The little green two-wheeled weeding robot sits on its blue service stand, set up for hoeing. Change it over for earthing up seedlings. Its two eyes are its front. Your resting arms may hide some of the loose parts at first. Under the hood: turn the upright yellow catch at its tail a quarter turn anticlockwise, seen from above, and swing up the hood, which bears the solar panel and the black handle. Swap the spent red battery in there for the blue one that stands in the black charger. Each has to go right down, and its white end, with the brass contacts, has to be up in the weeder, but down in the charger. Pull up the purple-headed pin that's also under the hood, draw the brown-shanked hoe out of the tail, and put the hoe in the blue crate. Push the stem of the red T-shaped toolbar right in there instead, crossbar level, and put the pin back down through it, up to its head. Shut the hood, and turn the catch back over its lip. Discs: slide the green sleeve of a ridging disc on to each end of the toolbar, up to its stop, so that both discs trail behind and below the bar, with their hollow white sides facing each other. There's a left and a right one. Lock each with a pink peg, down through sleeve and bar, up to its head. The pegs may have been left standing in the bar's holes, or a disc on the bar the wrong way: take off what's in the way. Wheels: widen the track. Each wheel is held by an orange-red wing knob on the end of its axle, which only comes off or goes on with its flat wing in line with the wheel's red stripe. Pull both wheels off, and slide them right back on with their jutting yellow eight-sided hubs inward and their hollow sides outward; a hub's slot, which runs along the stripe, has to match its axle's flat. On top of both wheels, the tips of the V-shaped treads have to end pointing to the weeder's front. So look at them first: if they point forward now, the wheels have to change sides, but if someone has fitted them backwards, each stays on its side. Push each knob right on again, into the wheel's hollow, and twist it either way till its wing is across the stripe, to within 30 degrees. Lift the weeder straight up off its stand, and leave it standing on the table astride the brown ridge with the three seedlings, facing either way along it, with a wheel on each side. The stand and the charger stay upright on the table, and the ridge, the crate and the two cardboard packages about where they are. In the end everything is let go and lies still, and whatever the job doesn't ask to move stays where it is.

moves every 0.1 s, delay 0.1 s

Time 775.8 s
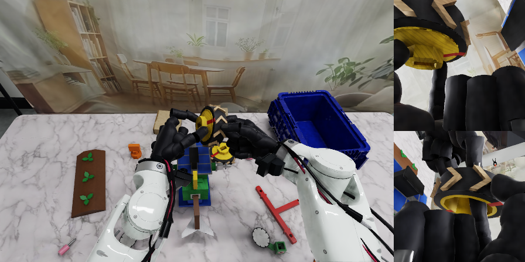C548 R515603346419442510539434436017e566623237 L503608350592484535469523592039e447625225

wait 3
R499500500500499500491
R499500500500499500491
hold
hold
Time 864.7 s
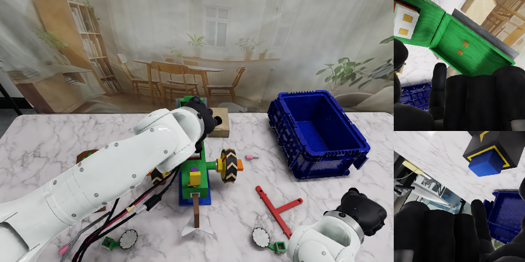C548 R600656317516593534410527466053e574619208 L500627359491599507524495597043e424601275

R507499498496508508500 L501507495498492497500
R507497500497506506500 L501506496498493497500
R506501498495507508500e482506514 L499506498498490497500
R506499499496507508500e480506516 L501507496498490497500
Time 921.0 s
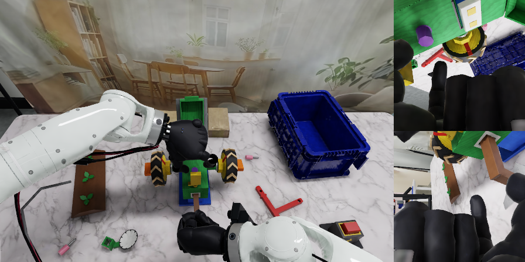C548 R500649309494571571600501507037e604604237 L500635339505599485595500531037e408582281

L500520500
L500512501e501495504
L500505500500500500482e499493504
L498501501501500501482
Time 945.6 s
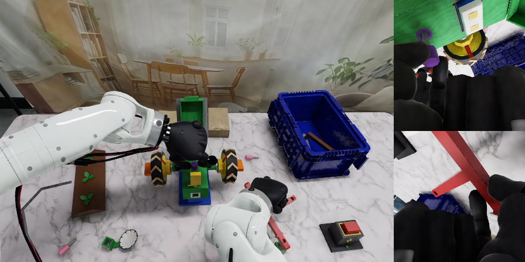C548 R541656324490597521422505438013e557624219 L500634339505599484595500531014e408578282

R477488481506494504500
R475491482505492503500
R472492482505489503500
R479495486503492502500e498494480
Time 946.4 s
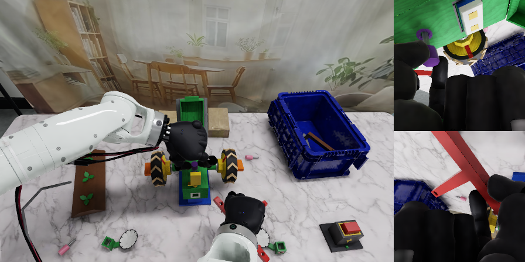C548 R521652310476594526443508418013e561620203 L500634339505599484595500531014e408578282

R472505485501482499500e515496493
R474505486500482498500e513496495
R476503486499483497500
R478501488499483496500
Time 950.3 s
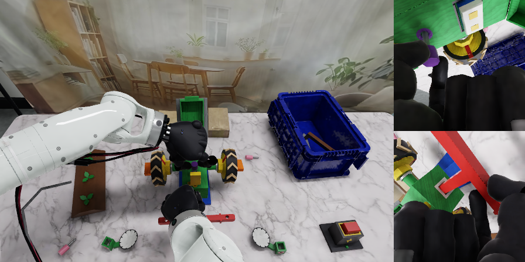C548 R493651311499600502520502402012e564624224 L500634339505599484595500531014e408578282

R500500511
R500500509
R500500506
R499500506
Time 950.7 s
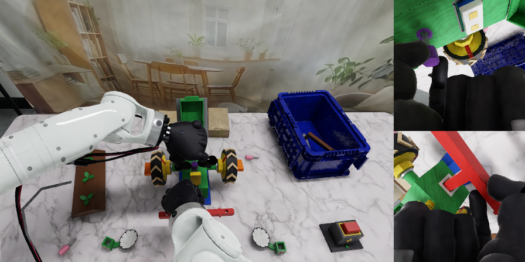C548 R493651315499600502520502402012e563624227 L500634339505599484595500531014e408578282

R499500507
R500500508
R500500505
R500500503
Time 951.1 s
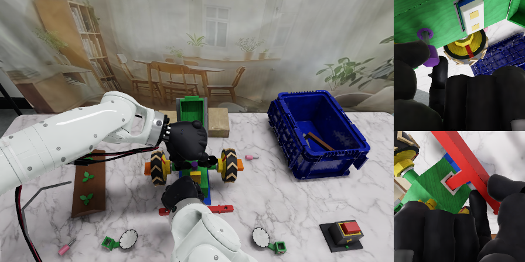C548 R493651316499600501520501402012e563624228 L500634339505599484595500532014e408578282

R500500503
R500499503
R501499502
R501499502
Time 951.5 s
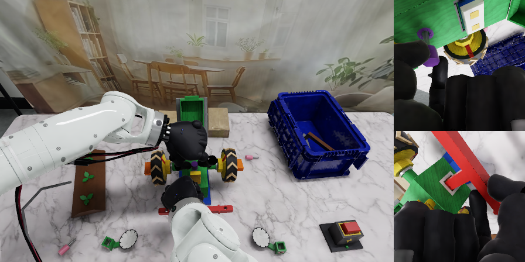C548 R493651317499600501520502402012e563624228 L500634339506599484595500532014e408579282

R501499502
R501499502
R501499502
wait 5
L500503500
L500507501
L500510501
L500511500
L500509500
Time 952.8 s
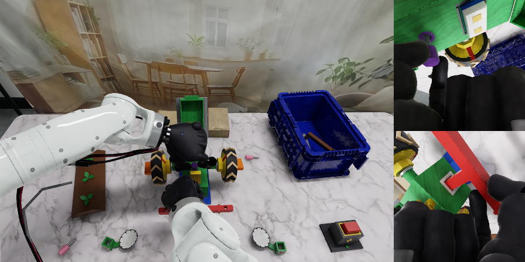C548 R493651317499600502520502402012e563624228 L500637340506599484595500531014e408579282

L500508500e501495503
L500509500e501494503
L499509499
L500506499
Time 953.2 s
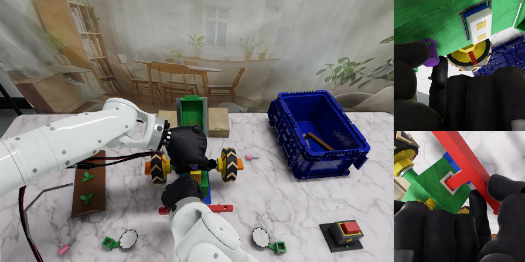C548 R493651317499600502520502402012e563624229 L500639340506599484595499532014e409578283

L500503499
L500503499
L500503499
L500503499
L500503499
L500502499
hold
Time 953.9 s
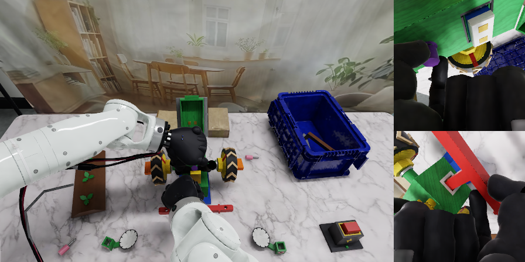C548 R493651317499600502520502402012e563624229 L500640340506599484595500532014e409578283

hold
R500500500500500500526 L500501500500500500525
R500500500500500500526 L500501500500500500525
R499501498500500500514 L500500500500500500513
R499502497 L500497502
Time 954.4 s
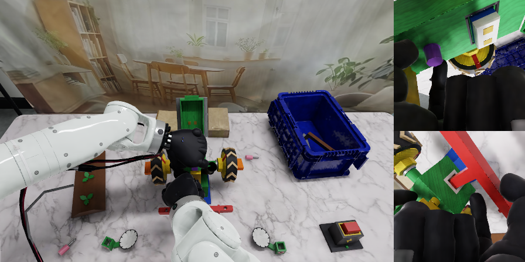C548 R493650318499600503520503402030e563624229 L500641339505599484595500531031e409579283

R499502496 L500497502
R499502497 L500498502
R499502498 L500498502
R494491498
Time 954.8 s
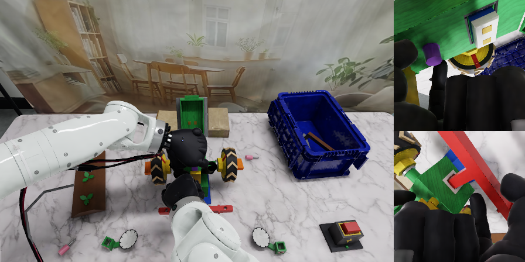C548 R493650318499600503520503402030e562624229 L500641339505599484595500531031e409579283

R489480497
R499476497500498502500
R514480496499497502500
R531488497499498501500
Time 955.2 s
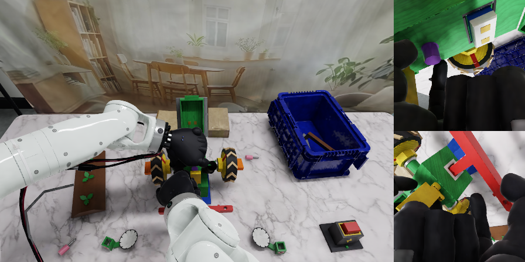C548 R493644315498600500523501403030e563624229 L500640339506599484595500531031e409578283

R535491497499498502500
R528495498 Le499493503
R528497499501499501500 Le499492503
R532499497 L498501500
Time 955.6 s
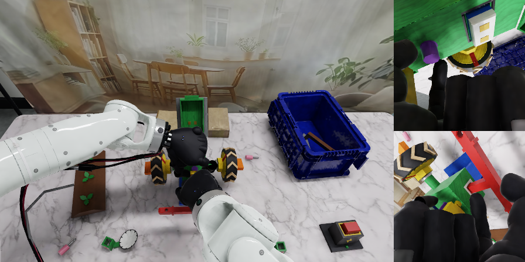C548 R504642314495600499527500404030e573622225 L500640340505599484595500531031e409577283

R536500498500499500500
R534501498
R537503499
R536504499
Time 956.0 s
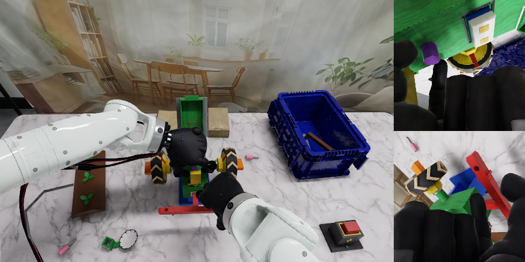C548 R518643313495600499528500404030e584618220 L500640339505599484595500531031e409576284

R536506499501500499500 L500493501
R537507499 L500486503
R536508498501501498500 L499483503
R534511500502502498500 L500481508503501500510
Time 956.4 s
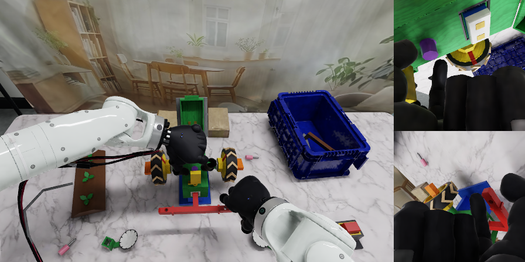C548 R532645312496600500528501404030e594611214 L500636340506599484595500532031e408574284

R533516500502503498500 L501481512505501501510e500485505
R532518499501503497500 L502481513506501500505e501485506
R519511499500502498500 L502480519509502501520
R507503500 L502479526512502501519
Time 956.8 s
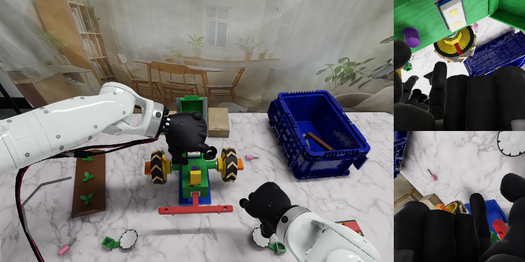C548 R543651312499600502526502403030e599607209 L500629346504600492595498530049e409570286

R501499501 L503481523510501501510
R501500501 L503481523511502501519
L503480527513503501518
L503482524511502501508
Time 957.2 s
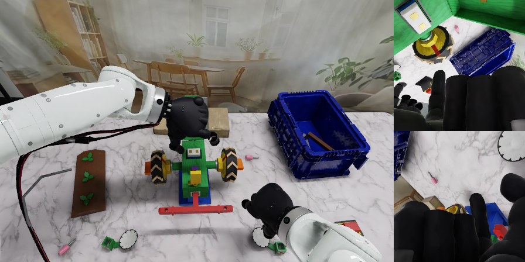C548 R543651312499600502526502403030e599606209 L500622356502600509596495526073e411566288

L502483525512502501509
L502482528514503502508
L501486521510502502500
L501487519510503502500
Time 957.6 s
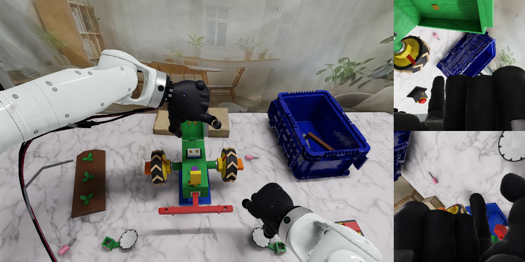C548 R543651312499600502525502403030e599606209 L501615366501597525597493523081e414563290

L499488521512504503500
L499488519510503502500
L499490515509503502500
L499493513508504503500
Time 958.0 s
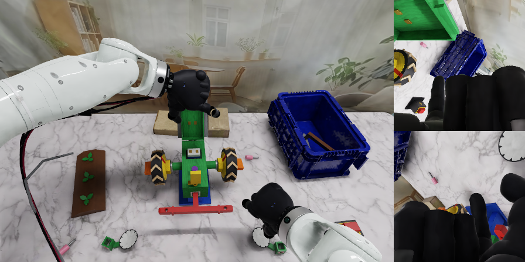C548 R543651312499600502525502403030e599606209 L500611373499592540598494517081e417560292

L499493511507503503500
L500494509506502502500
L500496506505502501500
L499497505506503502500
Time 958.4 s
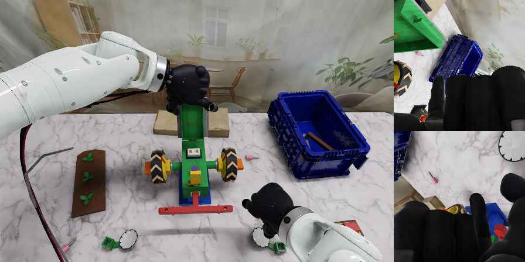C548 R543651312499600502525502403030e599606209 L499609377498588548599496513081e418558292

L498497505507504504500
L497496505507505504500
L498496505507505503500
L499498503504502502500
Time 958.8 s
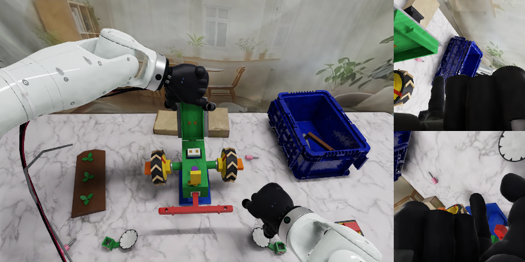C548 R543651312499600502525502403030e599606209 L498607379497582556600499506081e418557292

hold
hold
hold
hold
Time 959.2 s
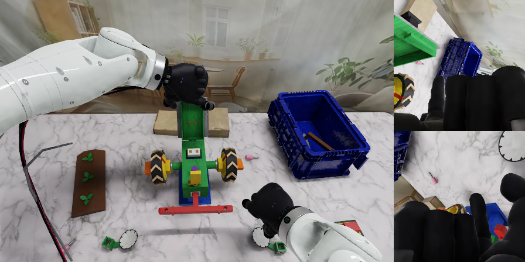C548 R543651312499600502525502403030e599606209 L498607380496582557600500506081e419557293

L500507507
L500514515
L499518518
L498517516
L499510509500500500479
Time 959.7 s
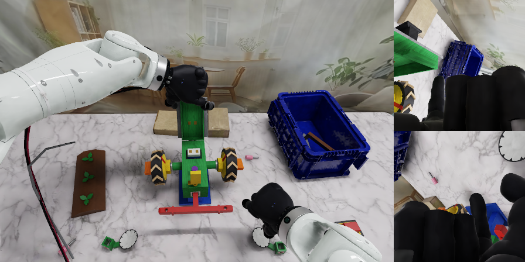C548 R543651312499600502525502403030e599606209 L498612385497582557600500506081e424559295

L499504503500500500479
L500501501500500500493
hold
hold
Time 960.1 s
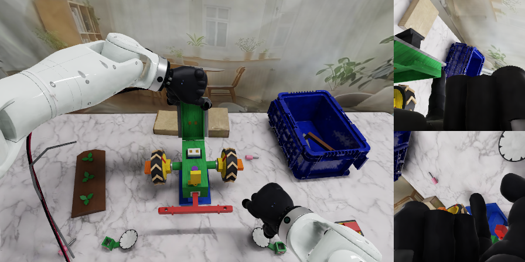C548 R543651312499600502525502403030e599606209 L498613386497582557600500506065e427559295

hold
L500500500500500500492
L500500500500500500492
L500500500500500500492
hold
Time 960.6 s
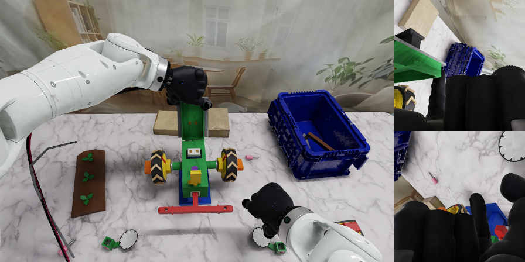C548 R543651312499600502525502403030e599606209 L498613386497582557600500506065e425559295

hold
L500496490501500500490
L501491480503500500490
L502490472503501500490
L503491470503501500490
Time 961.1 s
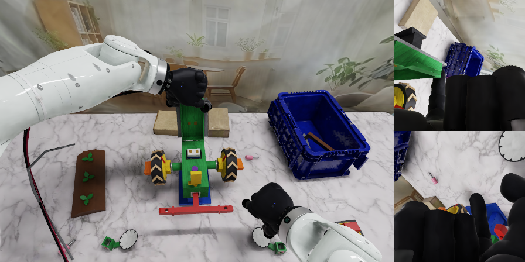C548 R543651312499600502525502403030e599606209 L497611381495580560600501507065e419559292

L503494470503501500490
L503496469503502499490
L503498469503502499490
L503500470502501500490
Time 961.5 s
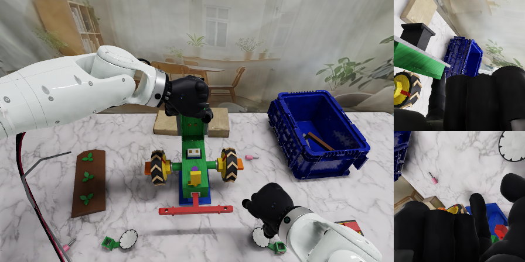C548 R543651312499600502525502403030e599606209 L498610370496576564600500506065e409559288

L503503470503501500490
L503505470503501499490e483510487
L503510470502501499490e485511488
L503512471502501500490
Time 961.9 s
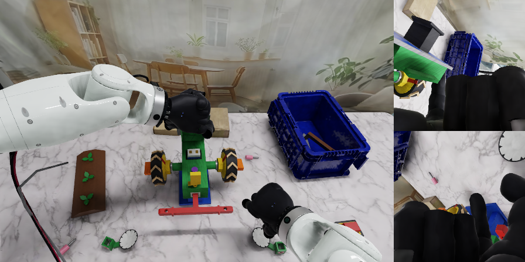C548 R543651312499600502525502403030e599606209 L499612359495573568600500506064e402561283

L503513473503501500490
L503516473502501500490
L503519474502501500490
L503521475502501500490
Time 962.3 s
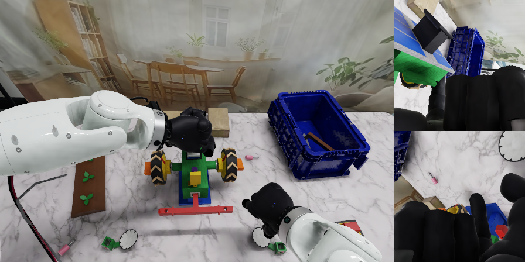C548 R543651312499600502525502403030e599606209 L499618351495569572600501507064e398564279

L502523477502501500490
L502523480502501500490
L502516485
L502514488
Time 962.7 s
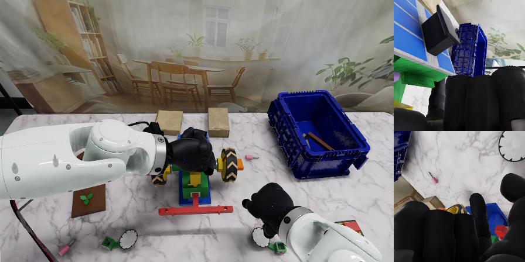C548 R543651312499600502525502403030e599606209 L499625345495566575600501507064e397567277

L502513491500501500490
L502514491501501500504
L502512492
L502507494
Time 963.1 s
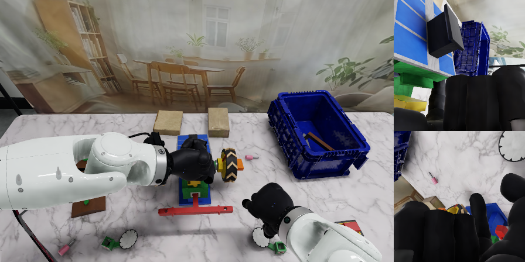C548 R543651312499600502525502403030e599606209 L499630343495565576600501506063e397569277

L502506495
L502507494
L502509494500501500500e500508497
L502509494e500509497
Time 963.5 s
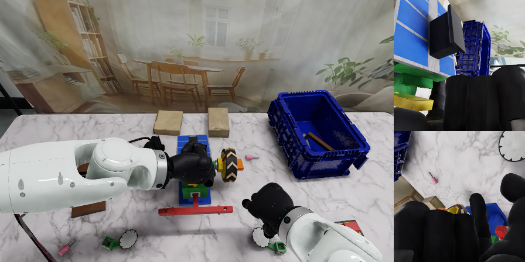C548 R543651312499600502525502403030e599606209 L500632342495564577600501506063e397570277

L501508495500500499500
L501504496
L501502496
L502501496
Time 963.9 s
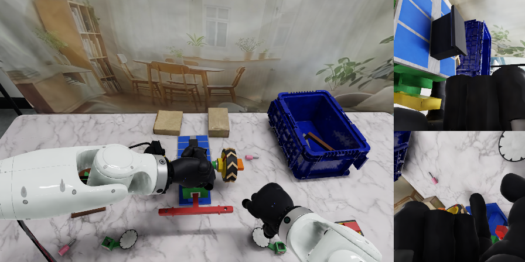C548 R543651312499600502525502403030e599606209 L500633342495563577600500507063e397572276

L502501496
L501501497
L501501497
L501501497
L501501497
L501501498
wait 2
